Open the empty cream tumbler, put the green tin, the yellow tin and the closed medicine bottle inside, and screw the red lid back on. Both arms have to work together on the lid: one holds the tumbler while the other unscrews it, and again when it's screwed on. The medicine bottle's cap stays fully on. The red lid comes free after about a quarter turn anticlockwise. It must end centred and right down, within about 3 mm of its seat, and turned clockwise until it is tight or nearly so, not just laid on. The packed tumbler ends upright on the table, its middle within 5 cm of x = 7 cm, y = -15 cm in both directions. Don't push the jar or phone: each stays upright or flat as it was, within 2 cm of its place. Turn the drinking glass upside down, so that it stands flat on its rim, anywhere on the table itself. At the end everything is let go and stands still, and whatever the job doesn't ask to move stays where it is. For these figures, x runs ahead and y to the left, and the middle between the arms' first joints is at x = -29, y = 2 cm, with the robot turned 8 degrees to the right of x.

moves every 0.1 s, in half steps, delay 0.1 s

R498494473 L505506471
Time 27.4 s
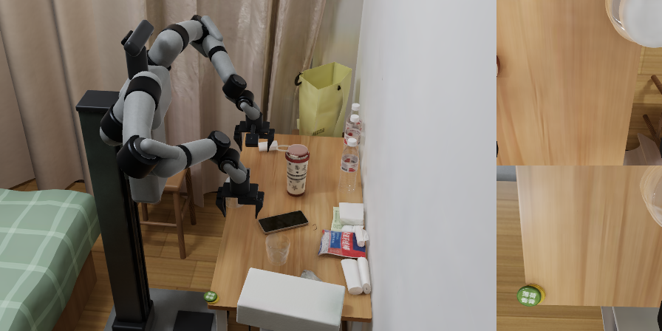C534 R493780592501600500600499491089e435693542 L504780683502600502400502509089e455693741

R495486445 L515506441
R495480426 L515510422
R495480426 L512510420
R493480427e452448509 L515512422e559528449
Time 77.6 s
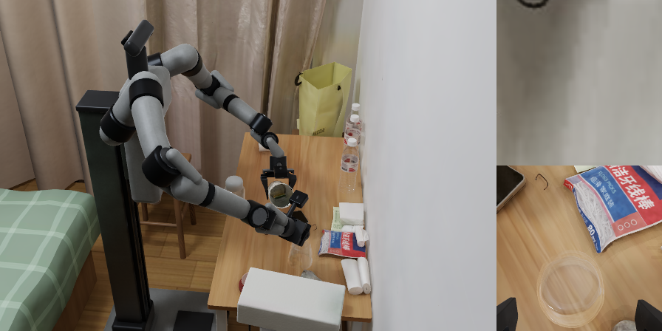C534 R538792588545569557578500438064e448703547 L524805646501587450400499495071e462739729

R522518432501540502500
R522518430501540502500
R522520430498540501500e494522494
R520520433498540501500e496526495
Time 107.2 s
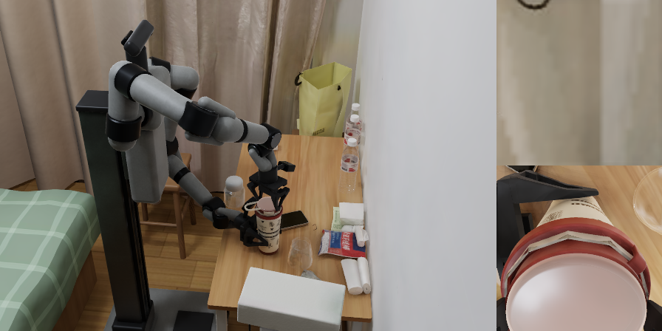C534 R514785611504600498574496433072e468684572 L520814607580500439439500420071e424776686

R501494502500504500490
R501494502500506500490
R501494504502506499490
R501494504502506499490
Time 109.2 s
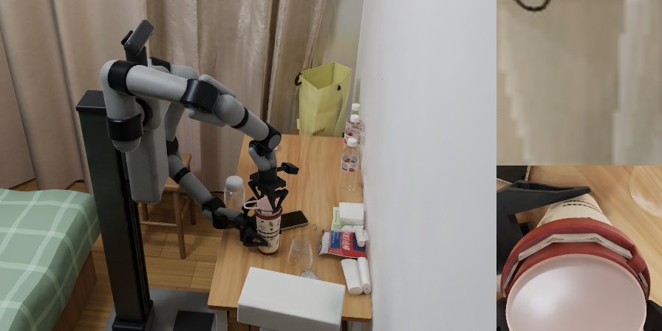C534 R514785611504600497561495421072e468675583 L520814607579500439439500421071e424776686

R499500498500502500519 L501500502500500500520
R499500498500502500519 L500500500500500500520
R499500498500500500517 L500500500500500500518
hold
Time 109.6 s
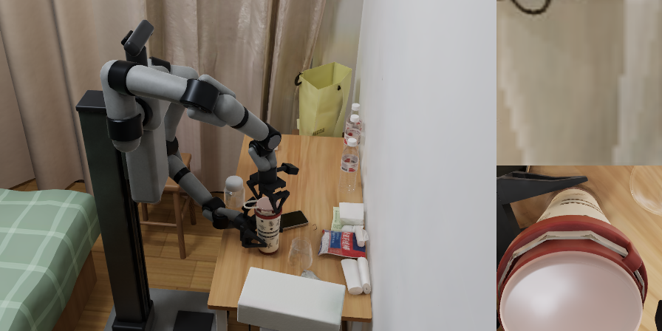C534 R514785611503600497561495421088e468674583 L520814607580500440440500420087e424776686

hold
hold
hold
R500476500 L480496515
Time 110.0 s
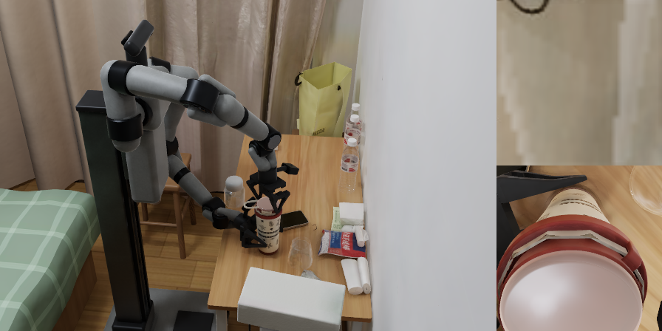C534 R514785611504600497561495421089e468674583 L520814607580500440440500420088e424776686

R500456500 L462492527
R501450502 L453498530
R502468506e487470517 L465506515e456500506
R498476507e490472520 L473504513e457500497
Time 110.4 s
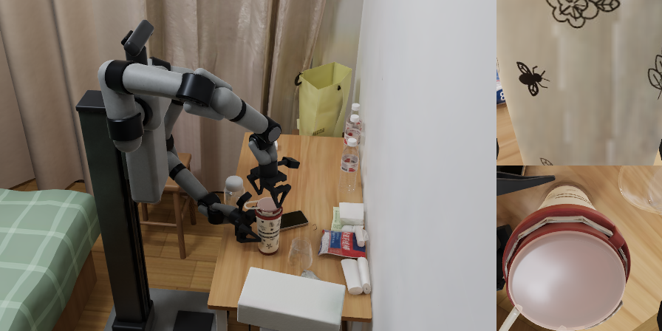C534 R515778610505600496561494421089e466670584 L514813612580500440440500420088e419776691

R497476505 L477496514
R500474506 L478494511
R497480505 L478502511
R496484508 L482504510e474498498
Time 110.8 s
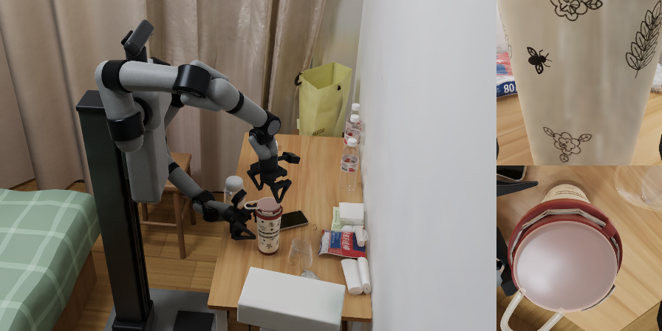C534 R515774610505600495561493421089e464666586 L511812615580500440440499420088e413775691

R498486507 L486500509e475498493
R498486507 L487502506
R496488508 L488496502
R496488508 L489496504
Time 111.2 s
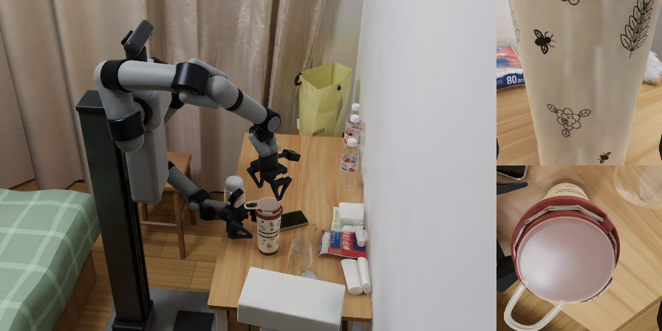C534 R515772610505600495561493421089e463665586 L508813616580501440440499420088e410775692

R496488508 L487498506
R496490508 L490502503
R496494506 L494500502
R496498506
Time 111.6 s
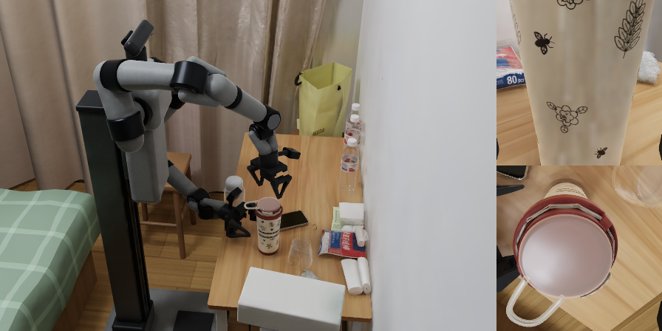C534 R515770610505600495561493421089e462664586 L507812617580501440440499420088e408775693

R496498506
R498498507
R496498508
R497498505
hold
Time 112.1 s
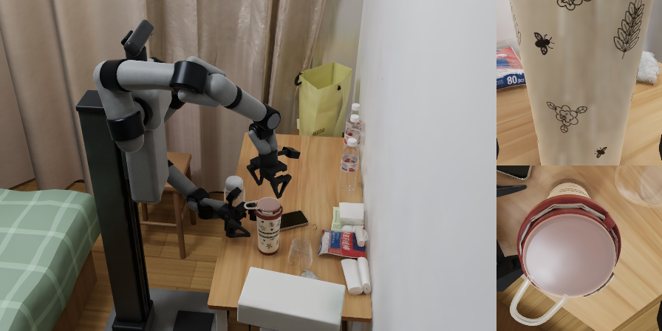C534 R515770611505600496561494421089e462664586 L507812617580501440440499420088e408775693

hold
hold
hold
hold
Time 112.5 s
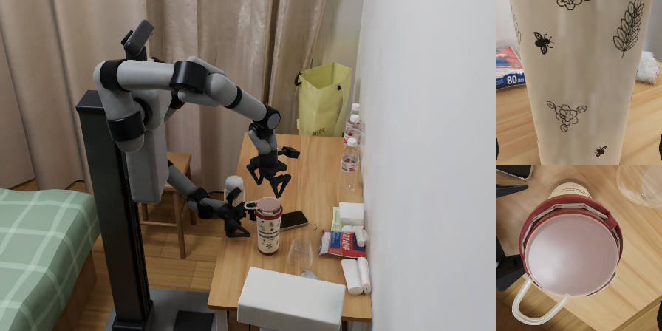C534 R514770611504600496561494421089e462663586 L507812617580501440440499420088e408775693

hold
hold
hold
hold
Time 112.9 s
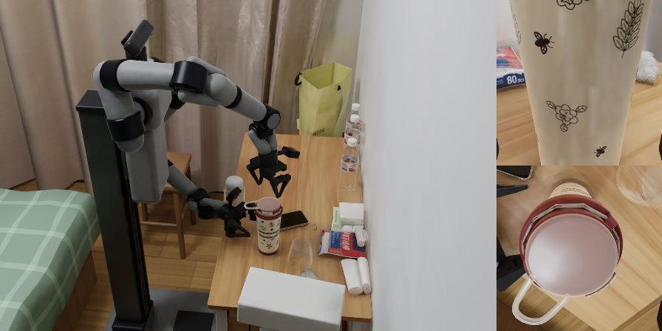C534 R514770611504600496561494421089e462663586 L507812617580501440440499420088e408775693

hold
hold
hold
hold
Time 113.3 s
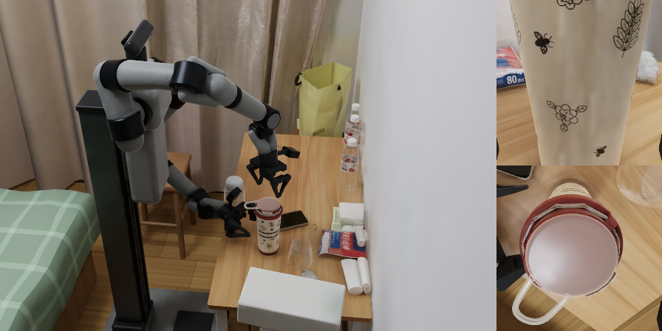C534 R514770611504600496561494421089e462663586 L507812617580501440440499420088e408775693

done
